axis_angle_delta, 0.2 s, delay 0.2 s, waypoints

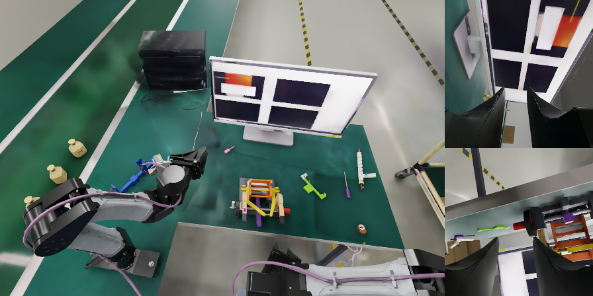R 100 -61 68, 56 5 -83, 20 96 19, 38. L 333 231 201, 100 -4 -9, 9 9 99, 24. Camera -141 80 869, 60 11 -79, 18 -98 0

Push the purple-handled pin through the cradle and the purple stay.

right position: 1.4 -4.8 3.1; rotation: 0.66 0.05 -0.75 32.6; gripper: 3.8
left position: 0.0 0.0 0.0; rotation: -0.40 -0.28 -0.87 0.4; gripper: 2.4
